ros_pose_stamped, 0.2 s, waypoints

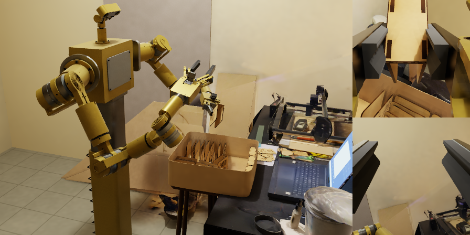R 505 -148 548, 17 92 35, 97 -10 -21, 54. L 519 -14 299, 40 -91 -4, -88 -40 27, 28. Camera 936 -1677 903, -32 88 -34, 94 34 0
right_pose: {position: {x: 0.5052, y: -0.1485, z: 0.5483}, orientation: {x: -0.475, y: -0.312, z: -0.570, w: 0.594}}
right_gripper: {position: 0.0543}
left_pose: {position: {x: 0.5189, y: -0.0144, z: 0.2993}, orientation: {x: 0.653, y: -0.309, z: 0.522, w: 0.453}}
left_gripper: {position: 0.0284}

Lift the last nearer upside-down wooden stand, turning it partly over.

right_pose: {position: {x: 0.5048, y: -0.1466, z: 0.5466}, orientation: {x: -0.476, y: -0.314, z: -0.569, w: 0.593}}
right_gripper: {position: 0.0560}
left_pose: {position: {x: 0.4939, y: -0.0029, z: 0.3214}, orientation: {x: 0.614, y: -0.271, z: 0.543, w: 0.504}}
left_gripper: {position: 0.0182}
